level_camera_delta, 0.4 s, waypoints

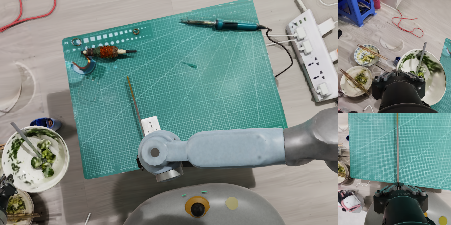R -48 1113 -63, -11 99 -13, 95 14 28, 6. L -439 1082 -103, -14 89 44, 74 -20 64, 5. Camera 1149, 0 100 7, 100 0 0

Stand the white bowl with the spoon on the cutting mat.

R534507518502503492494 L555487520500500500495
